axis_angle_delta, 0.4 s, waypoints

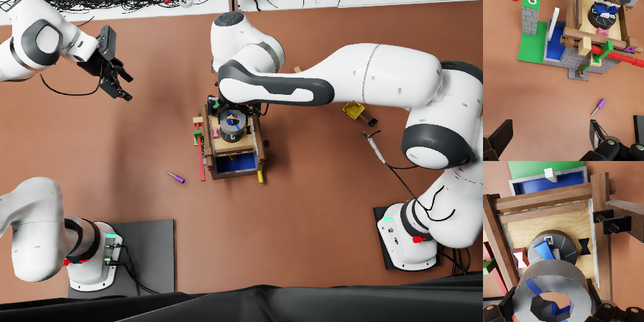R 305 35 261, -24 2 -97, -7 -100 -1, 81. L 433 351 275, -20 -50 -84, -95 -10 28, 88. Camera -165 28 1171, 35 -1 -94, -6 -100 -1

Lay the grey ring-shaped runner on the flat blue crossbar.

right position: 1.0 0.6 -2.6; rotation: -0.24 0.21 -0.95 2.3; gripper: 4.0
left position: 0.0 0.0 0.0; gripper: 8.8
